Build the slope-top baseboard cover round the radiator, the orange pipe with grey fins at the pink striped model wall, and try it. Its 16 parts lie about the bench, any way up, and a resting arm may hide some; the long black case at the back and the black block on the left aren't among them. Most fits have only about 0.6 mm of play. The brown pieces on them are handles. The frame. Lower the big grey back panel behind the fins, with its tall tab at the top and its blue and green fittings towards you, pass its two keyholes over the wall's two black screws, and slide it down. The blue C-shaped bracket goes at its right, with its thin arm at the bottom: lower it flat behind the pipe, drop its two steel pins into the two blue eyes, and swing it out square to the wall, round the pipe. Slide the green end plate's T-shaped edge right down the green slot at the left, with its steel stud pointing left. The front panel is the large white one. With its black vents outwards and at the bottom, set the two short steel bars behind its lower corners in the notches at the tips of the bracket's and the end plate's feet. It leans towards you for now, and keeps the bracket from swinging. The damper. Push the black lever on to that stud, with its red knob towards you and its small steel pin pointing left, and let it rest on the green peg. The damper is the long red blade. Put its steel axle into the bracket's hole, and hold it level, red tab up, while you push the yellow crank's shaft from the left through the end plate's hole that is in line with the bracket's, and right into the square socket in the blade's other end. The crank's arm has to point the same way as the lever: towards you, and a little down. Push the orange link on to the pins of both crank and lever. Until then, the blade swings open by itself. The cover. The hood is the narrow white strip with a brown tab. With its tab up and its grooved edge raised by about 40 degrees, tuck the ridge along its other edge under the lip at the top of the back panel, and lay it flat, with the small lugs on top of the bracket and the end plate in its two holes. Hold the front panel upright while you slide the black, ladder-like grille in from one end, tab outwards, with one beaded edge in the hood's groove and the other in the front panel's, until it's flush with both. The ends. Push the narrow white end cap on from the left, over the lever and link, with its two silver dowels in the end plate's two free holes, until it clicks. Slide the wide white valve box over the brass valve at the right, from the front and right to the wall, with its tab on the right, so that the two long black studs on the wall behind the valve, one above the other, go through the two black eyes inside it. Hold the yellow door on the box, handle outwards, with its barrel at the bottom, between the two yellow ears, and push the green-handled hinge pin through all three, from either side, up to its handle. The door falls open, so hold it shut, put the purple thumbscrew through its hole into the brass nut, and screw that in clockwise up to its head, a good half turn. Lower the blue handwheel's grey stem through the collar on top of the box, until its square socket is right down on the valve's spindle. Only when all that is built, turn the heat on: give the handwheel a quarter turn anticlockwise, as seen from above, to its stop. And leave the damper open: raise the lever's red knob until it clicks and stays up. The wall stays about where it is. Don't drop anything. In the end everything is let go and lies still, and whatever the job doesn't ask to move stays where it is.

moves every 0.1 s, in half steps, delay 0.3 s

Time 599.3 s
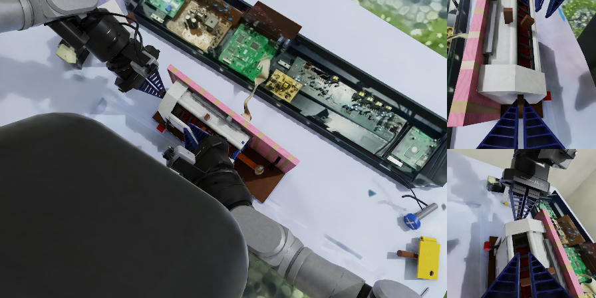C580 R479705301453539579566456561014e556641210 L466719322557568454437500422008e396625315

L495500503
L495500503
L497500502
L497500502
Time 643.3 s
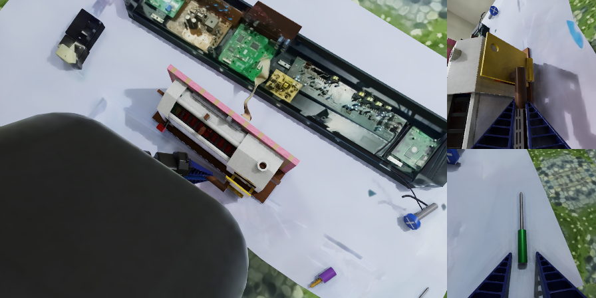C580 R609746188549572548569501428034e561628170 L493730274587549492455570445016e383649272

R501498502500500500489
R502498503500500500489
R502500503500500500489
hold
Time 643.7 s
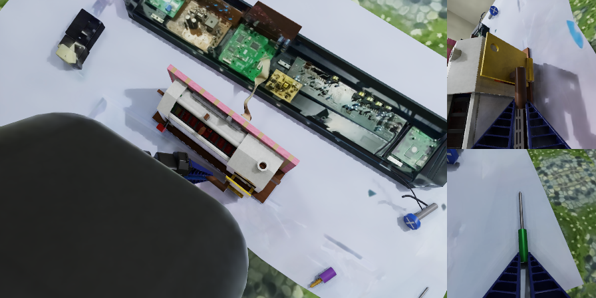C580 R609746188549573548569500428012e561628170 L493730274587549492455570445016e383649272

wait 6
R500472500
R500444500
R520434535497496499490
R534438574492492503490
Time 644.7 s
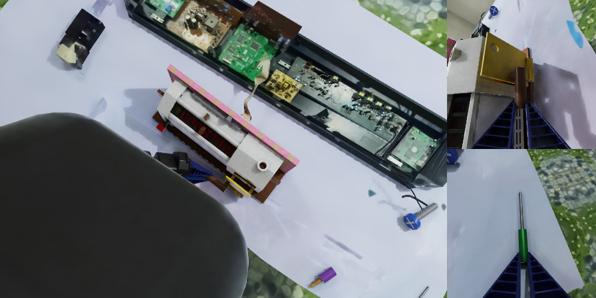C580 R609745188549573547569500428012e563624170 L493730274587549492455570445016e383649272

R515450593477474505490
R481464591462458508490
R443478596467448515490
R426482598473442520490
